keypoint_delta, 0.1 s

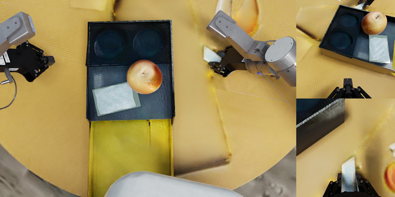R 175 1029 385, -43 84 32, 60 0 80, 29. L -217 907 336, 66 71 25, 36 0 -93, 0. Camera 1046, 0 96 26, 100 0 0

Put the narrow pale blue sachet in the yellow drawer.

R500499500504499507496499496
